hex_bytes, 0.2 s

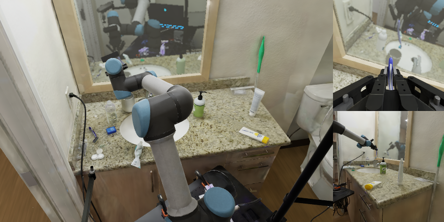R -284 717 1192, -14 58 81, 91 -24 33, 9. Camera 995, 0 65 76, 100 0 0

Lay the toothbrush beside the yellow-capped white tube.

7BF8197C48227BD7E3FEA
